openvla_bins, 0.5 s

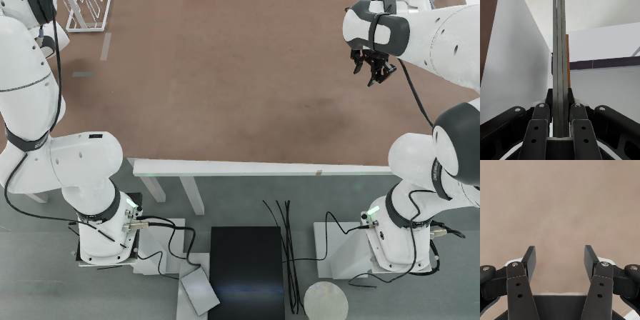R 362 -243 1028, 2 44 90, 58 73 -37, 55. L -833 -201 1075, -80 59 -10, -21 -43 -88, 18. Camera 926, -2 -43 -90

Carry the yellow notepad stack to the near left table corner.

128 128 128 128 128 128 160 128 129 130 128 131 126 0
